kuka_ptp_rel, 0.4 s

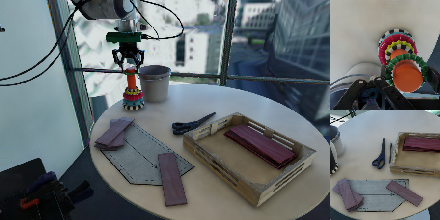R joints 20 40 13 -78 -9 117 -10, 632 364 180, -2 -1 -100, -72 70 1, 62. Camera 202 -431 463, 54 69 -47, 78 -62 -1

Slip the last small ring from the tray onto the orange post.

PTP_REL {A1 -0.02, A2 0.85, A3 -0.05, A4 -0.44, A5 -0.33, A6 1.33, A7 0.18}
GRIP(21.4)
